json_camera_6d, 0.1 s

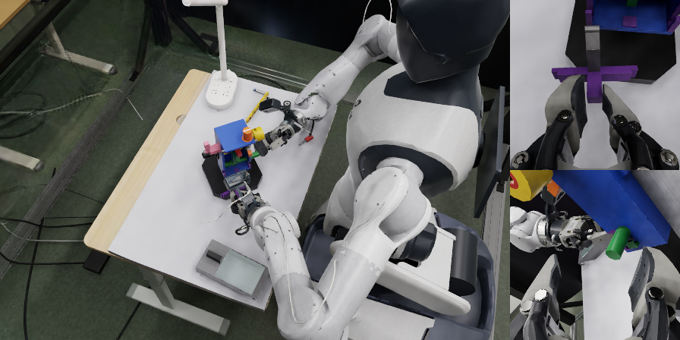R 29 -63 1360, -63 57 -53, -61 7 79, 69. L -52 74 1326, -44 -35 83, 86 -42 28, 14. Camera 1244, 0 -54 -84
{"right": {"position": [0.029, -0.063, 1.360], "rotation": [-0.486, -0.819, -0.304, -0.606, 0.065, 0.793], "gripper": 0.069}, "left": {"position": [-0.052, 0.074, 1.326], "rotation": [-0.249, -0.840, -0.483, 0.864, -0.418, 0.280], "gripper": 0.014}}

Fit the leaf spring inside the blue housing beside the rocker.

{"right": {"position": [0.030, -0.065, 1.359], "rotation": [-0.380, -0.823, -0.423, -0.675, -0.066, 0.735], "gripper": 0.070}, "left": {"position": [-0.044, 0.061, 1.324], "rotation": [-0.169, -0.785, -0.597, 0.885, -0.387, 0.258], "gripper": 0.000}}
